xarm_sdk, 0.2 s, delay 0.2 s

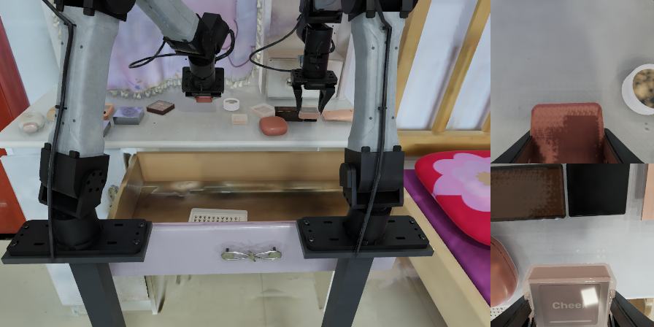R 374 -209 61, 0 0 -100, -6 -100 0, 50. L 466 55 58, 66 3 -75, 2 -100 -2, 42. Camera -411 -3 413, 84 -5 -55, -5 -100 3
right.set_servo_cartesian([373.7, -208.9, 61.4, 179.9, 0.2, -3.2])
right.set_gripper_position(432)
left.set_servo_cartesian([466.2, 55.3, 57.6, -178.3, -41.5, 0.0])
left.set_gripper_position(362)

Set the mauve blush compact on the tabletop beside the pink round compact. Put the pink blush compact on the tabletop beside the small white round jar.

right.set_servo_cartesian([382.4, -212.4, 42.1, 179.9, 0.6, 0.3])
right.set_gripper_position(343)
left.set_servo_cartesian([503.1, 52.6, 45.8, -179.3, -42.9, -1.7])
left.set_gripper_position(269)
